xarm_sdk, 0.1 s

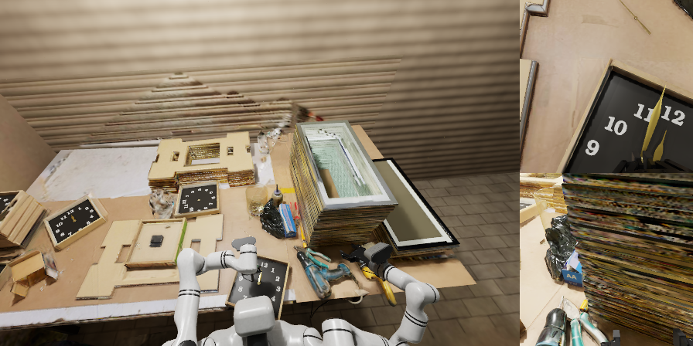R 325 -421 174, 73 30 -62, 38 -92 0, 62. L 294 19 86, 17 1 -98, 9 -100 0, 7. Camera -68 -17 1131, 69 -4 -72, -8 -100 -3
right.set_servo_cartesian([325.1, -421.2, 174.4, 179.7, -51.6, 22.7])
right.set_gripper_position(850)
left.set_servo_cartesian([294.0, 19.4, 85.7, 179.7, -10.0, 5.2])
left.set_gripper_position(102)

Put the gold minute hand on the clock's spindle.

left.set_servo_cartesian([283.3, 8.3, 81.0, 179.7, -10.0, 3.2])
left.set_gripper_position(23)
